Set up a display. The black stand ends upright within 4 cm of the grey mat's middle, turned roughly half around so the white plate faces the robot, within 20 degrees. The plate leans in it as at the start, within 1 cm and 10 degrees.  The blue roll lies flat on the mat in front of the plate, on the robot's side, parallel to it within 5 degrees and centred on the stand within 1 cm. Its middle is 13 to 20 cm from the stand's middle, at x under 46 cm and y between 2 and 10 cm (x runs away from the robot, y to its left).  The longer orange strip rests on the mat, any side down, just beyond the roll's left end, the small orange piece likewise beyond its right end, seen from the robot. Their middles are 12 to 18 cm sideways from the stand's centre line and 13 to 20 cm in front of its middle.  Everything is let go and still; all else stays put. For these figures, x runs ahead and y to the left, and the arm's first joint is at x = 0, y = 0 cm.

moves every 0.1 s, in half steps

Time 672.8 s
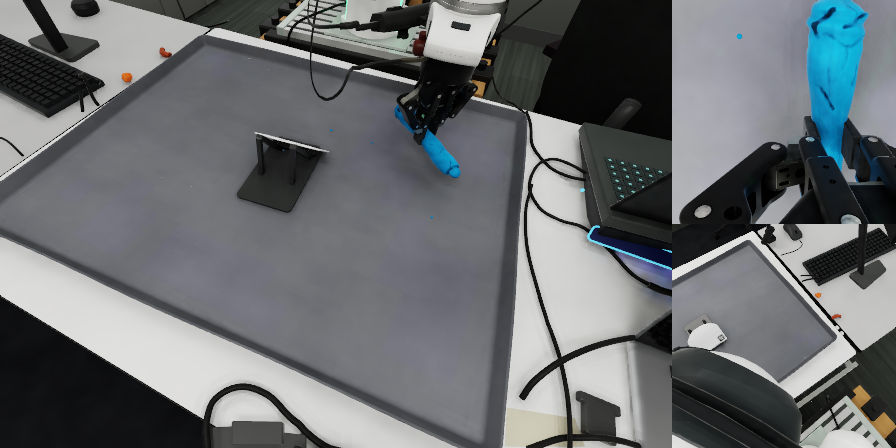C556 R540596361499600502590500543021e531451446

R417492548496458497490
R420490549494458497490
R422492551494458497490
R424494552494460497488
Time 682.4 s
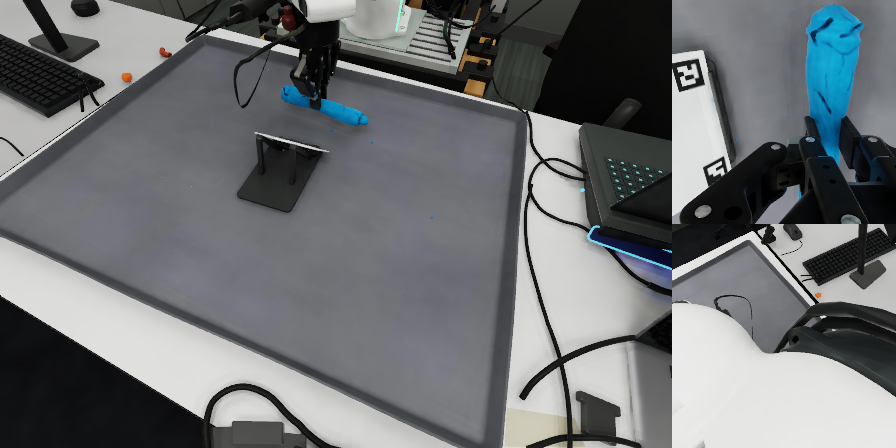C556 R494596384500600501544499590021e519446459

R472510520498474500490
R483516513498484500490
R491522507498492502490
R495526505
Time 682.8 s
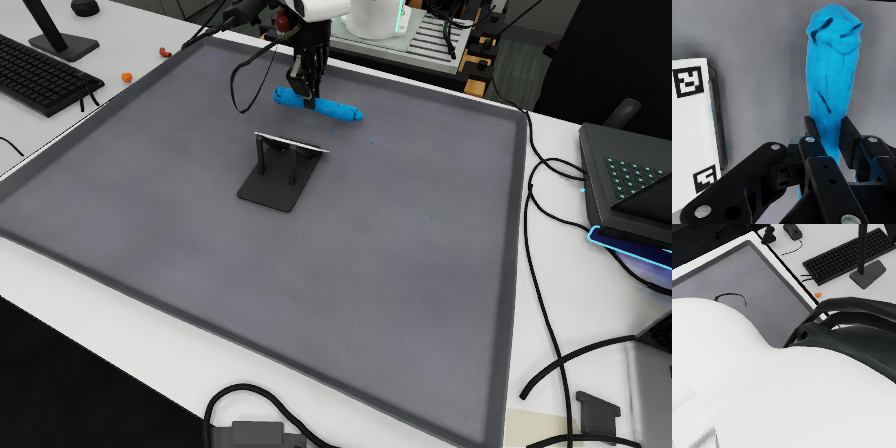C556 R492597386500600501535499594021e518446459

R495530505
R493530505500498502490
R493528505
R491528503500496500490
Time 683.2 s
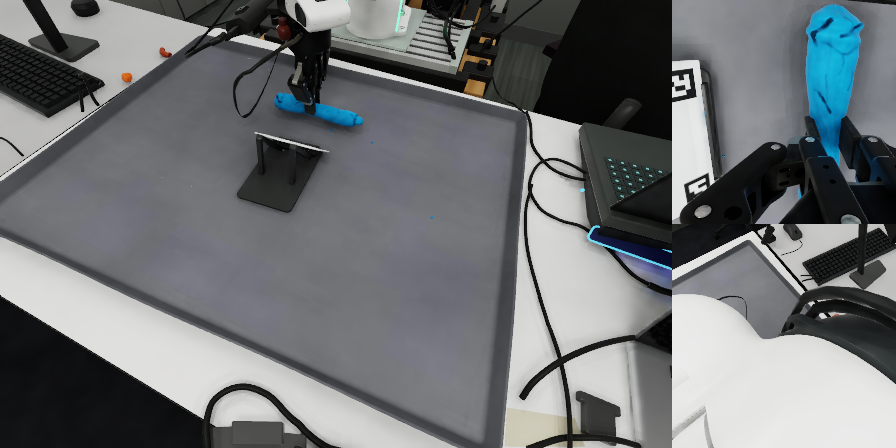C556 R492601386500600500534499594021e517447456

R491522503
R491516503
R492510499
R494508499
